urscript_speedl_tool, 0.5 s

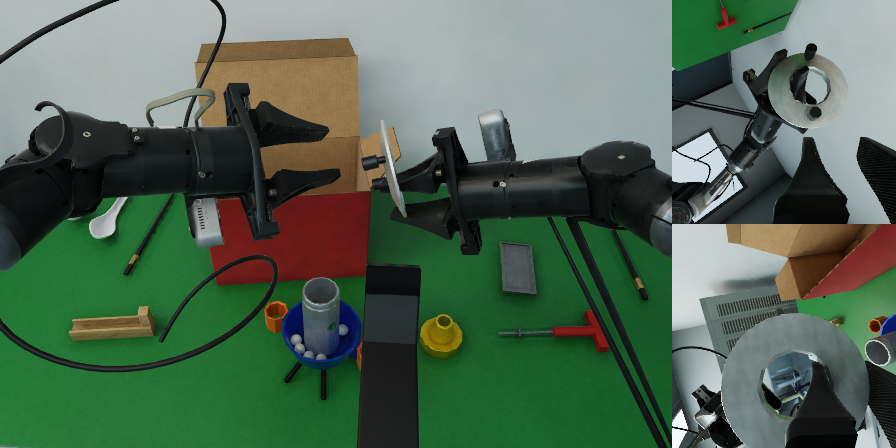R 70 460 504, -86 38 33, 32 92 -22, 32. L -16 371 467, 88 26 41, -23 -51 83, 38. Camera 752, 0 70 71, 100 0 0

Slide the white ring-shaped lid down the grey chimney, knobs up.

speedl(in_tool([-0.001, 0.001, 0.000, 0.00, 0.00, 0.00]), a=5) # right
rq_move(200) # right
speedl(in_tool([-0.002, -0.003, 0.004, 0.00, 0.00, 0.01]), a=5) # left
rq_move(159) # left
